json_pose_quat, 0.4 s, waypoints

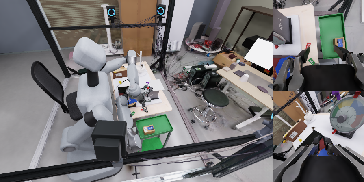R 311 263 134, 48 74 -47, 60 -67 -44, 16. L 380 3 141, 35 2 -94, -2 -100 -3, 77. Camera 126 -650 1070, 17 68 -71, 97 -23 1
{"right": {"position": [0.311, 0.263, 0.134], "rotation": [0.355, -0.832, -0.200, -0.376], "gripper": 0.016}, "left": {"position": [0.380, 0.003, 0.141], "rotation": [0.013, -0.984, 0.011, -0.178], "gripper": 0.077}}

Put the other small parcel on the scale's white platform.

{"right": {"gripper": 0.015}, "left": {"position": [0.405, 0.160, 0.182], "rotation": [0.037, -0.974, -0.007, -0.222]}}
